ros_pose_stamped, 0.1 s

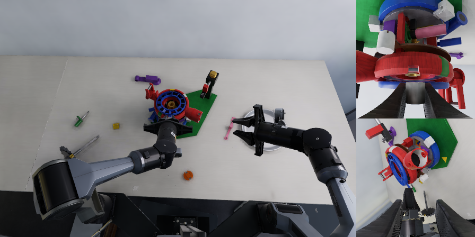R 253 -155 244, 41 71 -57, -67 -19 -71, 35. L 300 73 175, 77 1 -64, -1 100 1, 18. Camera -17 24 871, 42 2 -91, 5 -100 0
right_pose: {position: {x: 0.2530, y: -0.1552, z: 0.2439}, orientation: {x: -0.771, y: 0.437, z: 0.000, w: 0.462}}
right_gripper: {position: 0.0352}
left_pose: {position: {x: 0.2999, y: 0.0726, z: 0.1749}, orientation: {x: -0.003, y: 0.905, z: 0.005, w: 0.426}}
left_gripper: {position: 0.0178}

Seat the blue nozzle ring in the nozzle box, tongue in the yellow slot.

right_pose: {position: {x: 0.2529, y: -0.1552, z: 0.2438}, orientation: {x: -0.771, y: 0.437, z: 0.000, w: 0.462}}
right_gripper: {position: 0.0355}
left_pose: {position: {x: 0.3047, y: 0.0698, z: 0.1749}, orientation: {x: -0.001, y: 0.905, z: 0.004, w: 0.426}}
left_gripper: {position: 0.0034}
